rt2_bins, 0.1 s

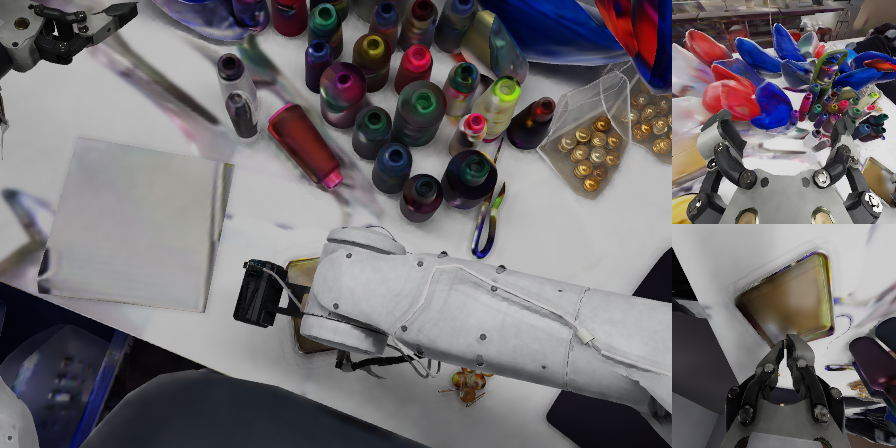R 274 -1 49, 1 0 -100, 99 11 1, 2. L 462 336 321, 93 -28 -25, -28 -96 3, 120. Camera 199 -6 1025, 16 6 -98, 34 -94 0

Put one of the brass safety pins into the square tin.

0 128 132 122 128 128 128 255 128 128 128 128 128 128 0
